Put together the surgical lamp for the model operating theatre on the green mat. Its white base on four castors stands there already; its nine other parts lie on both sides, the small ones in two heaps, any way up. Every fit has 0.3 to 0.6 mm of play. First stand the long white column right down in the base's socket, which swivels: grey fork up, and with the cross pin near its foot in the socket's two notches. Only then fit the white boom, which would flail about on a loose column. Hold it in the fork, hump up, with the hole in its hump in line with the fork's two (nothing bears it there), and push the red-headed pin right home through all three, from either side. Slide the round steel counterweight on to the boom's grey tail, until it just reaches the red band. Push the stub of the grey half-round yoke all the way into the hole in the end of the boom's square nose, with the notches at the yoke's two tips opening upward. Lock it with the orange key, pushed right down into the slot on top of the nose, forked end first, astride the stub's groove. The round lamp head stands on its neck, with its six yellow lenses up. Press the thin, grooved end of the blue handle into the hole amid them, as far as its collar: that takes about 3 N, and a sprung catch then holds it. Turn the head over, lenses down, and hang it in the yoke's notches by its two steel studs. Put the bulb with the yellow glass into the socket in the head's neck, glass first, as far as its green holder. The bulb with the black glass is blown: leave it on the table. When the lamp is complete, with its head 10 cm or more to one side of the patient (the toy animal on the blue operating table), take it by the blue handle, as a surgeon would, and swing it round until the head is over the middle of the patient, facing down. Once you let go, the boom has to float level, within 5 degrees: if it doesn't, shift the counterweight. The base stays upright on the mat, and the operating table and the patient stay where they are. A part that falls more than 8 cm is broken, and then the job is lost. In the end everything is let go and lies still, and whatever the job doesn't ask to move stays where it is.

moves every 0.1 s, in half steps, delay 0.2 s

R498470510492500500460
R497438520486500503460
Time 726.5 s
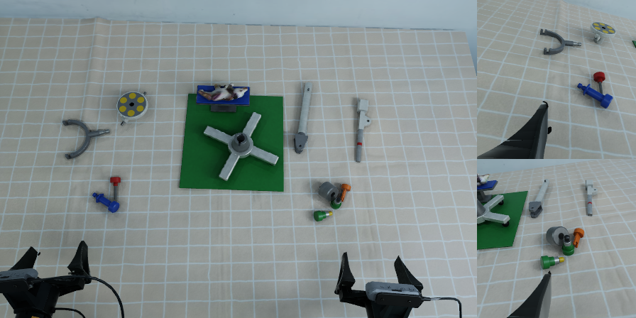C566 R565703287502538592599510494100 L417702293500539592598482507100

R496406546478500505460
R495392568474500503472
R493404594472500503484
R487418609472500503495
R485446605476502501500
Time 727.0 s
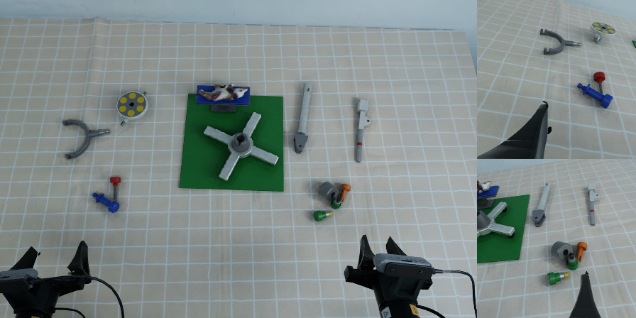C566 R565686296501551586599512492039 L417702293500539592598482507100

R489466595480502499500
R490478587482502499500
R493486560488500499500
R491494563488500499500
R487502571486500499500
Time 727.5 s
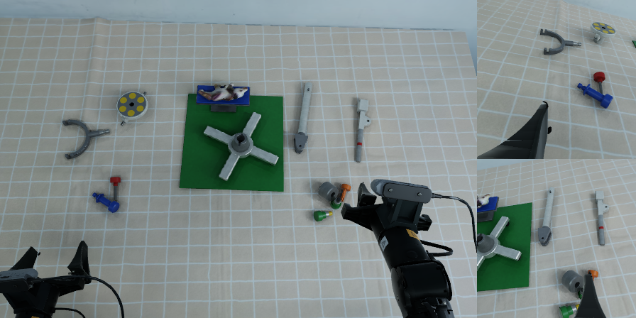C566 R562678317501564577599512489038 L417702293500539592598482507100

R484498583486502499500
R487500563490502498500
R487510561490502496500
R485514567490502496500
R482518581488500497500
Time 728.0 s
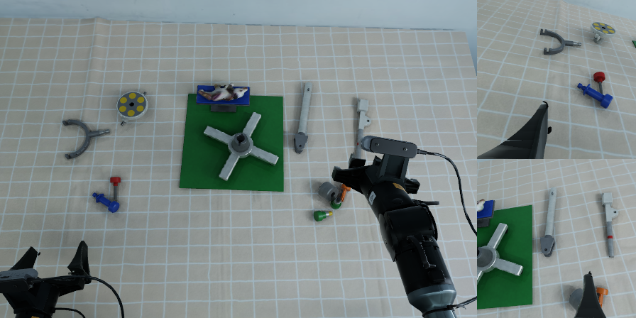C566 R560679329501570572599512487038 L417702293500539592598482507100

R487514561490500498500
R487520559490500498500
R483528563490502498500
R478536573488502499500
R483528555490502496500
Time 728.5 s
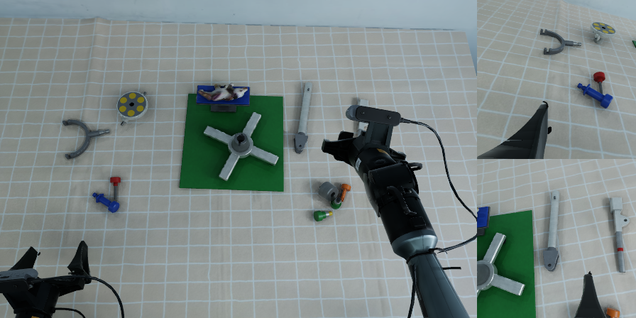C566 R557683344502575567598510486038 L417702293500539592598482507100

R485530553492500496500
R483536555492502496500
R479546565490502496500
R484536549492500496500
R484540547492500496500
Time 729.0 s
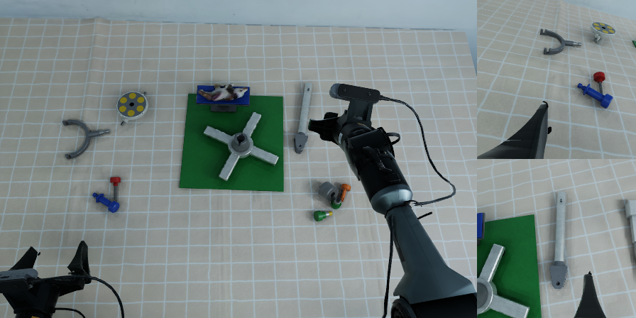C566 R553692356503579561598508484038 L417702293500539592598482507100

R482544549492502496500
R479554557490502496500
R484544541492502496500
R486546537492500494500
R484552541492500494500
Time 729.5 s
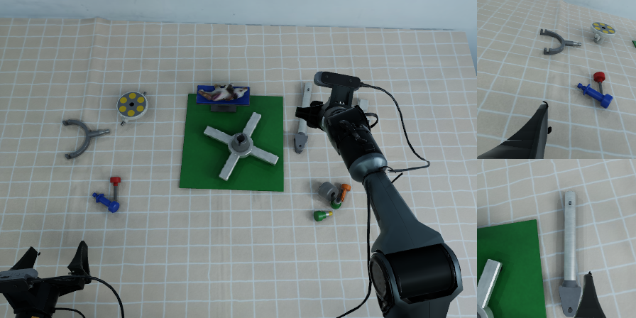C566 R549702366505583556598506482038 L417702293500539592598482507100

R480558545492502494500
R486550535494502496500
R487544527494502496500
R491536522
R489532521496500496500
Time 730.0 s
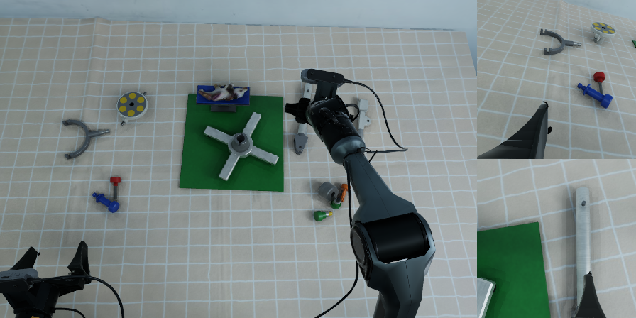C566 R546714374507586551598504481038 L417702293500539592598482507100

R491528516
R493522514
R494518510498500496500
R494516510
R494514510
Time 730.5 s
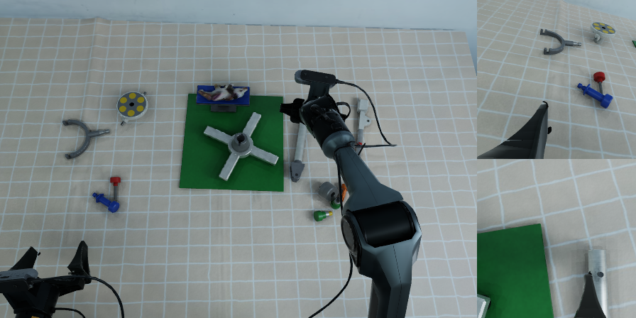C566 R544720377508587549598503481038 L417702293500539592598482507100

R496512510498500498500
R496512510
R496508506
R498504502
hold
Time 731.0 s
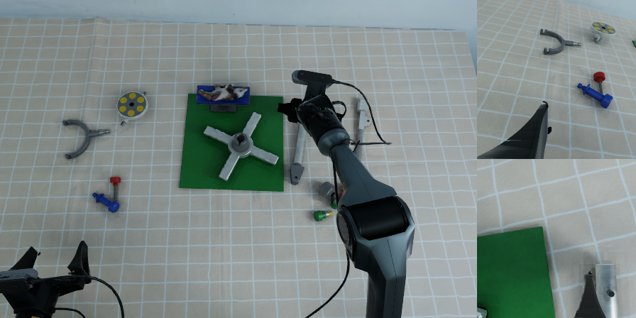C566 R544723378508587549598502480038 L417702293500539592598482507100

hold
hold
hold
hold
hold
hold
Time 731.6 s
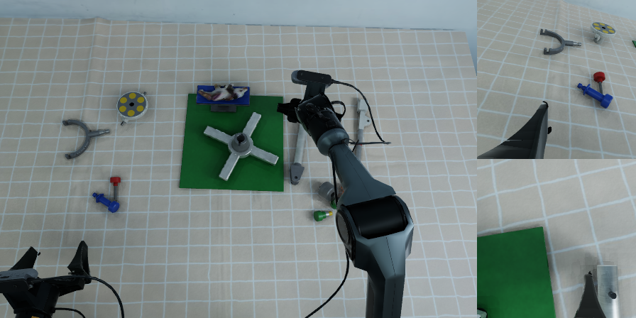C566 R543723378508587549598502480038 L417702293500539592598482507100

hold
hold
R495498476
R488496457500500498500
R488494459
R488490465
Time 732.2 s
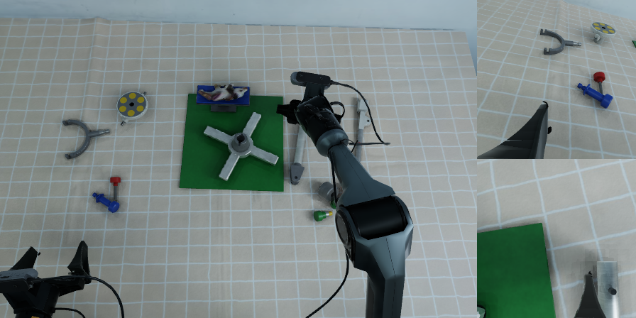C566 R543724375510588547598500480038 L417702293500539592598482507100

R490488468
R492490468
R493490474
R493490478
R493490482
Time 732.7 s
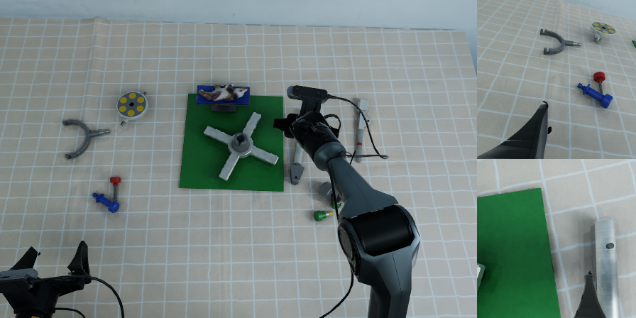C566 R541723367510588547598499480038 L417702293500539592598482507100

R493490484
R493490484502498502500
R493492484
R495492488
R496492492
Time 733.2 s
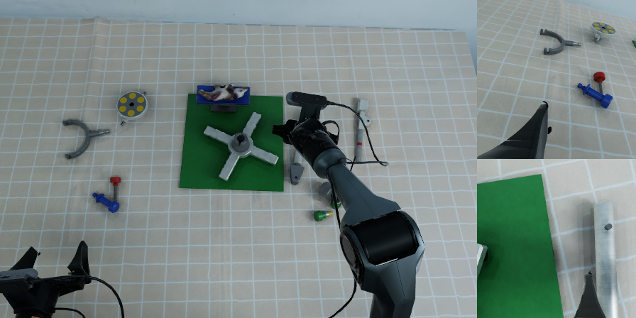C566 R541723363510588547598499480038 L417702293500539592598482507100

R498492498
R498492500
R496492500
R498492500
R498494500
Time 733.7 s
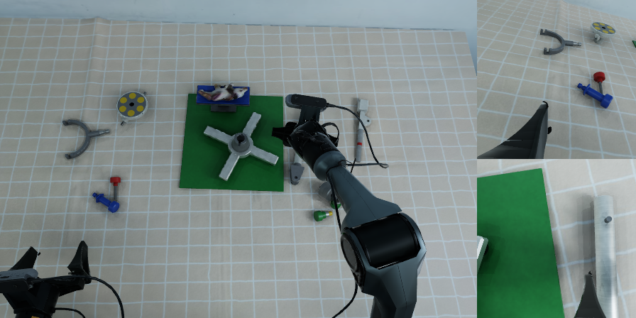C566 R540723363510588547598499481038 L417702293500539592598482507100

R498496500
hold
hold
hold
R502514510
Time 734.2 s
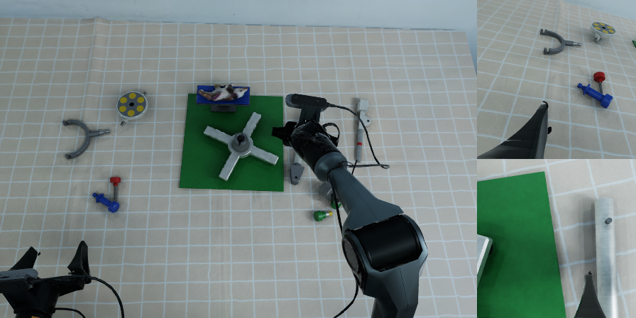C566 R540722363509587548598500481038 L417702293500539592598482507100

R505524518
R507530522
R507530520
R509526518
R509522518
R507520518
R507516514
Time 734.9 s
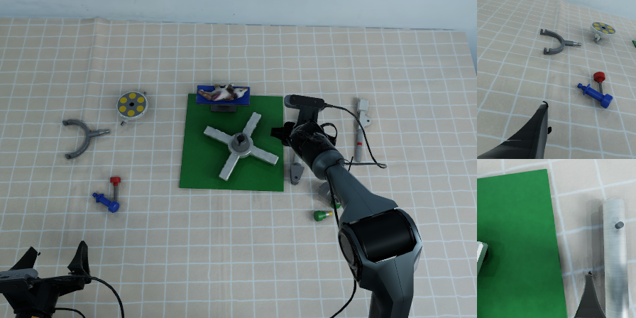C566 R540727366509587548598500482038 L417702293500539592598482507100

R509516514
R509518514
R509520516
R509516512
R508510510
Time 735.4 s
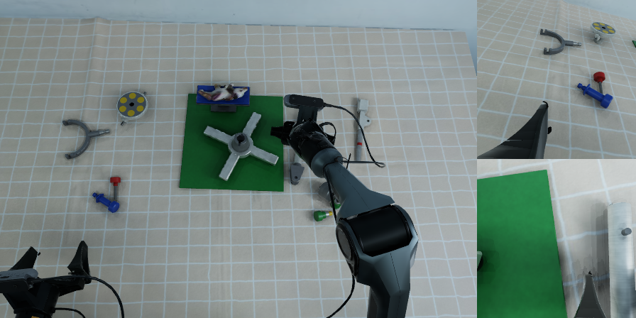C566 R540729367509587548598500482038 L417702293500539592598482507100

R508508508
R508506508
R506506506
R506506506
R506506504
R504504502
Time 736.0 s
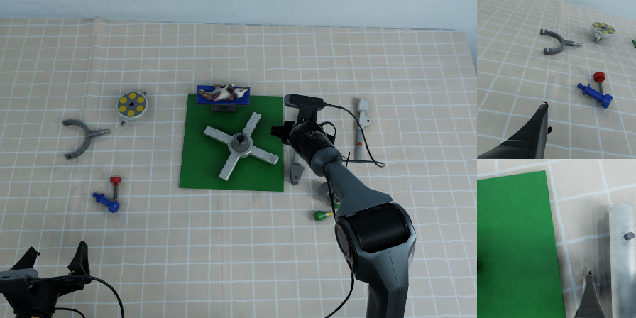C566 R541730368509587548598500482038 L417702293500539592598482507100

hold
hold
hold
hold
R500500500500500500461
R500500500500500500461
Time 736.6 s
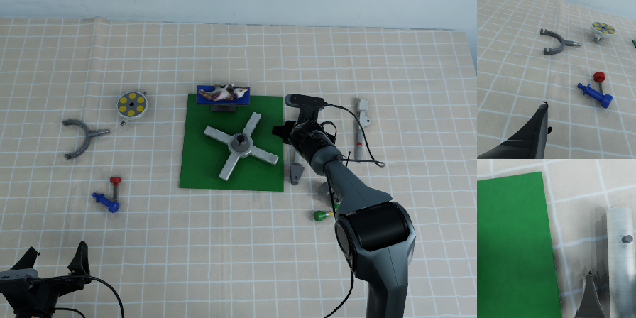C566 R541730368509587548598500481038 L417702293500539592598482507100

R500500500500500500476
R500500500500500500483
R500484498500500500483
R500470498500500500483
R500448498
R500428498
